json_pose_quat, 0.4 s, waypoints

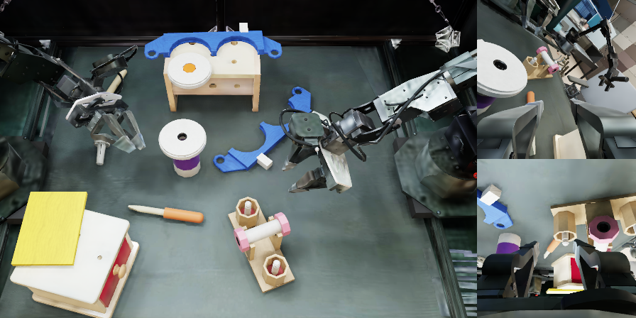R -54 -131 115, -10 65 -75, -99 -15 0, 39. L -1 158 148, -60 -76 -23, -66 31 68, 32. Camera -500 -11 857, 55 -3 -84, -2 -100 2
{"right": {"position": [-0.054, -0.131, 0.115], "rotation": [0.231, -0.710, 0.608, 0.267], "gripper": 0.039}, "left": {"position": [-0.001, 0.158, 0.148], "rotation": [0.618, 0.586, -0.523, 0.039], "gripper": 0.032}}

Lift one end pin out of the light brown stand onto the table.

{"right": {"position": [-0.052, -0.133, 0.110], "rotation": [0.227, -0.710, 0.613, 0.262], "gripper": 0.040}, "left": {"position": [-0.017, 0.129, 0.153], "rotation": [0.555, 0.505, -0.653, 0.099]}}
